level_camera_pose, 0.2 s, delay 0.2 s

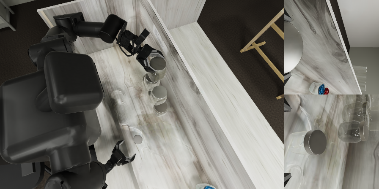R -74 938 14, 63 50 59, 68 0 -73, 98. L 88 627 404, 79 34 -50, -53 -2 -85, 85. Camera 1009, 0 93 36, 100 0 0
R481734254563550559568500427098 L522657351579534450447498415085

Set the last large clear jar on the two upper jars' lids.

R481734254564550559568500426098 L524655339575535444440500420044
